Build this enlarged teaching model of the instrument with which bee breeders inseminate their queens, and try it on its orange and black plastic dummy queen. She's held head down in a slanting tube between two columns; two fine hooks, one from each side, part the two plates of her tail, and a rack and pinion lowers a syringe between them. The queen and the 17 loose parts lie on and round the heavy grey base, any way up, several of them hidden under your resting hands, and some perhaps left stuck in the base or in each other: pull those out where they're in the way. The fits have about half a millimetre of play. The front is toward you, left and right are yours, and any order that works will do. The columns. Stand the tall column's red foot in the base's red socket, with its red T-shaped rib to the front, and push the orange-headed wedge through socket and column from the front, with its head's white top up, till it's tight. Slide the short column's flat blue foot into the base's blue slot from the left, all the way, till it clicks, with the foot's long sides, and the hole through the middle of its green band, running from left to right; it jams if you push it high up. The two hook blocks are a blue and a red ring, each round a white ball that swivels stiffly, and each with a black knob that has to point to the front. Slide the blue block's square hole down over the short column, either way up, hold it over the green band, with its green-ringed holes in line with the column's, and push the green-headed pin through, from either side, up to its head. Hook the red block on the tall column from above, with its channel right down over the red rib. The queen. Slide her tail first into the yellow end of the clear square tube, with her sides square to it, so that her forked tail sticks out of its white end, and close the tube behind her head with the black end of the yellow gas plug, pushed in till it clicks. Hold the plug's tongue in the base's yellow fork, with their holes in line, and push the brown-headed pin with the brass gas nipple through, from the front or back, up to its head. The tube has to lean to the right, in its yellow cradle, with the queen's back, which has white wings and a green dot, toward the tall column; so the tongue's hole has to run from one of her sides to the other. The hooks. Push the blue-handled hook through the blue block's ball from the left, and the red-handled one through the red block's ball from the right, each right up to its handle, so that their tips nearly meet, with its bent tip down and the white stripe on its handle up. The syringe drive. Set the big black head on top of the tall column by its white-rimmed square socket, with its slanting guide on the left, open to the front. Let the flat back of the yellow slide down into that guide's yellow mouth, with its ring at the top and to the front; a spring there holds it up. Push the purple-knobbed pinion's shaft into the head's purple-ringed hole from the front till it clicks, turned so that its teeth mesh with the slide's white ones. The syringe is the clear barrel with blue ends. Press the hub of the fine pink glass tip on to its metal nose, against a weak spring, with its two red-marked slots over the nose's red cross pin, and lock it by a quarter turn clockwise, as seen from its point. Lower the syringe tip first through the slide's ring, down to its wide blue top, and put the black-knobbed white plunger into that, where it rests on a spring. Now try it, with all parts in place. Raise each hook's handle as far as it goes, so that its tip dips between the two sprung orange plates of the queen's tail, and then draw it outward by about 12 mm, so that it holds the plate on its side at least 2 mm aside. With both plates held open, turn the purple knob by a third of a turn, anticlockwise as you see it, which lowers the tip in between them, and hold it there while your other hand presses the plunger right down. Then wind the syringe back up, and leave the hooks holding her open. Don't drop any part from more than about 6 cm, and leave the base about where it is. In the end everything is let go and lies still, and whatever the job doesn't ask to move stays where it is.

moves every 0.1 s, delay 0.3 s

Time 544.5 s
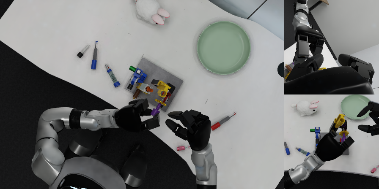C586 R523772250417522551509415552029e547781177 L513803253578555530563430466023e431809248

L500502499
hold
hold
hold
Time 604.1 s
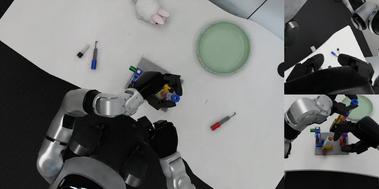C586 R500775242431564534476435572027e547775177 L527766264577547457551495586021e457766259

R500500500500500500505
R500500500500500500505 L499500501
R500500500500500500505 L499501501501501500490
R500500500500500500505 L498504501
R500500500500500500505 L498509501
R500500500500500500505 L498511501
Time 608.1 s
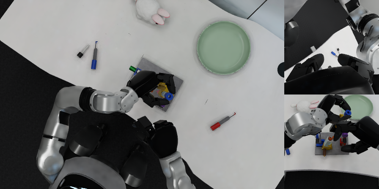C586 R500775242431564534476435572027e547775177 L523779266577548457551494586021e450775262

R500500500500500500505 L501498500
R500500500500500500505 L500498500
R500500500500500500505
R500500500500500500505
R500500500500500500505
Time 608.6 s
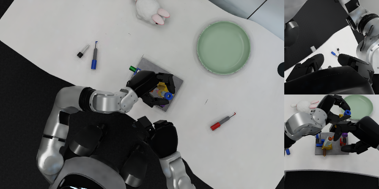C586 R500775242431564534476435572027e547775177 L523779266577548458551494586021e450775262

R500500500500500500505
R500500500500500500505 L499503501
R500500500500500500505 L498507502
R500500500500500500505 L498510503
R500500500500500500505 L497512503500501501490
R500500500500500500505 L497515504
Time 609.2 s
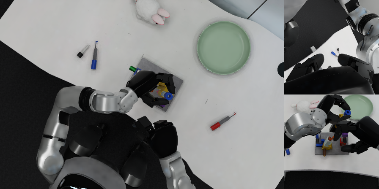C586 R500775242431564534476435572027e547775177 L523779266578546457551494586021e450776262

R500500500500500500505 L496517504500500504490
R500500500500500500505 L496518504500500505490
R500500500500500500505 L495520504500499505490
R500500500500500500505 L496513503
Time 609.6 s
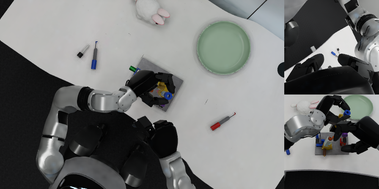C586 R500775242431564534476435572027e547775177 L522779266579544456552491585021e448777263

R500500500500500500505 L497512502
R500500500500500500505 L498507502
R500500500500500500505 L499505501
R500500500500500500505 L499505501
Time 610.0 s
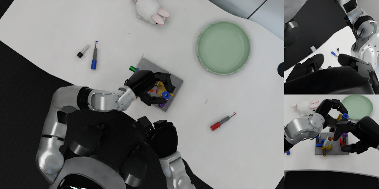C586 R500775242431564534476435572027e547775177 L521784267578546457552493585021e447779263

R500500500500500500505 L499504501
R500500500500500500505 L499504501
R500500500500500500505 L499504501
R500500500500500500505 L499504501
R500500500500500500505 L499503501
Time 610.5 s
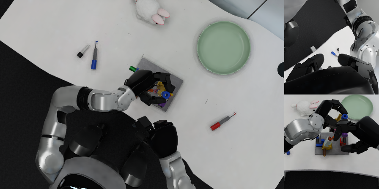C586 R500775242431564534476435572027e547775177 L521785267577546457552493585021e447779263

R500500500500500500505 L499502501
R500500500500500500505
R500500500500500500505
R500500500500500500505 L500500500500500500523
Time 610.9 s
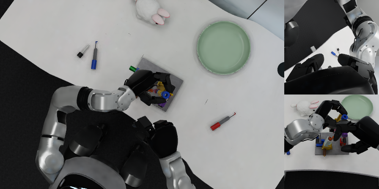C586 R500775242431564534476435572027e547775177 L521785267577547457552493585021e447780263

R500500500500500500505 L500500500500500500523
R500500500500500500505 L500500500500500500517
R500500500500500500505 L501497499500500499512
R500500500500500500505 L501497499500500499509
R500500500500500500505 L501497499500501499507
R500500500500500500505 L501497499500501499506
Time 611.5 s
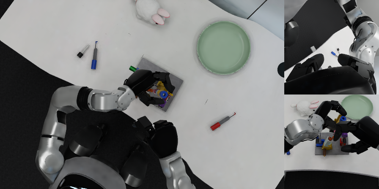C586 R500775242431564534476435572027e547775177 L521786268577548457551494586031e446780263

R500500500500500500505 L501497499500501499505
R500500500500500500505 L501498500500500499505
R500500500500500500505 L501498500500500499505
R500500500500500500505 L500499500500500500505
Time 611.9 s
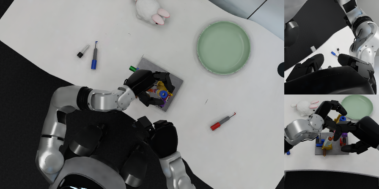C586 R500775242431564534476435572027e547775177 L521786268577547457552494585033e446780263

R500500500500500500505 L500500500500500500505
R500500500500500500505 L500500500500500500505
R500500500500500500505 L500500500500500500505
R500500500500500500505
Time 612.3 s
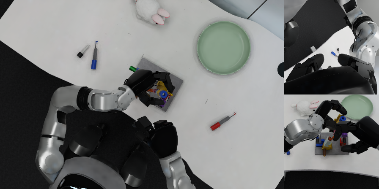C586 R500775242431564534476435572027e547775177 L521785268577547457552494585034e446779263

R500500500500500500505 L493497504
R500500500500500500505 L487493507
R500500500500500500505 L484491511500499500500
R500500500500500500505 L485492512500498499500
R500500500500500500505 L487498528501489496500
R500500500500500500505 L489504542502481494500
R500500500500500500505 L483515557501473494500
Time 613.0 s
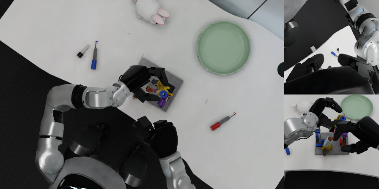C586 R500775242431564534476435572027e547775177 L516783272578547459549493587034e442779263

R500500500500500500505 L474521565500468495500
R500500500500500500505 L465529561498467498500
R500500500500500500505 L459533557498467501500
R500500500500500500505 L453539547496468504500
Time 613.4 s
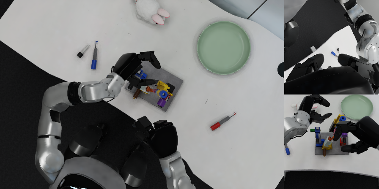C586 R500775242431564534476435572027e547775177 L510787289589542483523490597034e439782263

R500500500500500500505 L450542541495469505500
R500500500500500500505 L447546531494471507500
R500500500500500500505 L445547524493473508500
R500500500500500500505 L444549515491475510500
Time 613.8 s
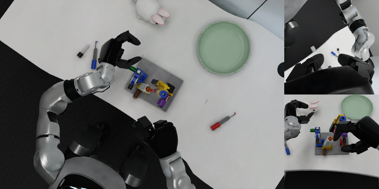C586 R500775242431564534476435572027e547775177 L494801307587546517483495598034e434789261

R500500500500500500505 L443549510491475511500e490520489
R500500500500500500505 L442550501490476512500e489521487
R500500500500500500505 L440549497490477514500
R500500500500500500505 L441546490489479514500
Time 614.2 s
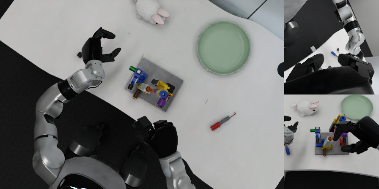C586 R500775242431564534476435572027e547775177 L475819314572558538453501588034e430796258

R500500500500500500505 L443546484488480514500
R500500500500500500505 L450542479488483513500
R500500500500500500505 L456537478489486513500
R500500500500500500505 L474522484493492508500
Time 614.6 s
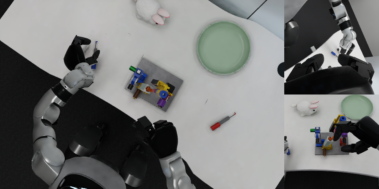C586 R500775242431564534476435572027e547775177 L453836311549573547430501571034e426802253

R500500500500500500505 L489511491496497504500e500507494
R500500500500500500505 L498505495e502505496
R500500500500500500505 L498504497
R500500500500500500505 L497502498
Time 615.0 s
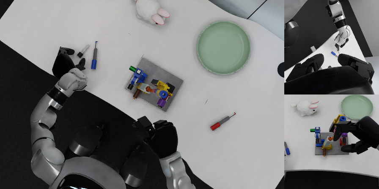C586 R500775242431564534476435572027e547775177 L443844306536581546421500561034e424805250

R500500500500500500505 L499503497
R500500500500500500505 L500503497
R500500500500500500505 L500502498
R500500500500500500505
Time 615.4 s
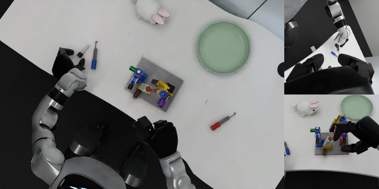C586 R500775242431564534476435572027e547775177 L442844306535582545421500561034e424806250

R500500500500500500505
R500500500500500500505
R500500500500500500505
R500500500500500500505 L500501501500501500487
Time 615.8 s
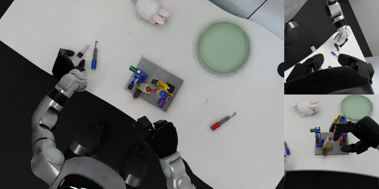C586 R500775242431564534476435572027e547775177 L442845305535582545421500562034e424806249

R500500500500500500505 L500501501500502500487
R500500500500500500505 L501505503500501500492
R500500500500500500505 L502507506
R500500500500500500505 L503509506
R500500500500500500505 L504508506
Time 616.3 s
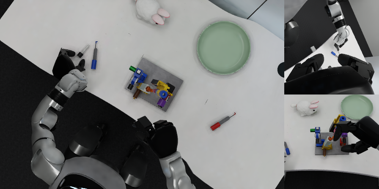C586 R500775242431564534476435572027e547775177 L443845306536583544423500563027e425806250

R500500500500500500505 L503507504
R500500500500500500505 L504506505
R500500500500500500505 L504506504
R500500500500500500505 L505505505
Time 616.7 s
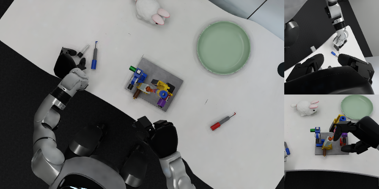C586 R500775242431564534476435572027e547775177 L443848307535583544422500563026e427806250

R500500500500500500505 L503503503
R500500500500500500505 L503503501
R500500500500500500505 L503503499
R500500500500500500505 L503503499
